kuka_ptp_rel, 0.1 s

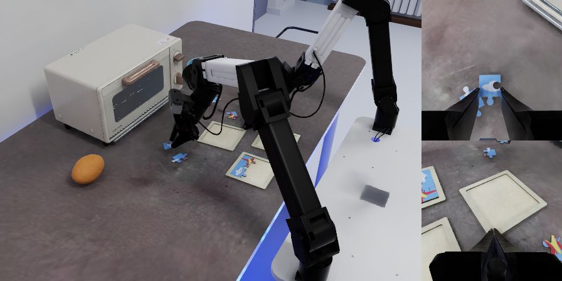R joints 20 105 40 23 -34 -28, 344 -78 14, 37 73 -58, 89 -45 -1, 0. L joints -32 138 117 -60 -31 -72, 467 114 38, 38 38 -85, 68 -73 -2, 28. Camera -95 876 758, 40 -69 -61, -86 -51 0

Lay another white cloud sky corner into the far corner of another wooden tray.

L: PTP_REL {A1 -1.87, A2 -3.02, A3 -5.03, A4 4.29, A5 2.11, A6 4.75}
L: GRIP(17.6)
